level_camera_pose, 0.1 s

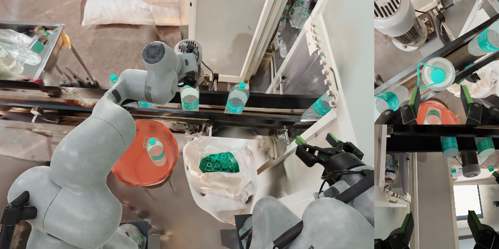R 368 579 245, -9 54 83, -100 -2 -9, 87. L -2 744 582, 27 88 40, 83 0 -56, 68. Camera 1115, 0 89 45, 100 0 0
R592645311491554583400498491087 L499686395527588540583500444068

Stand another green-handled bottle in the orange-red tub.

L502694400527587540583500444068
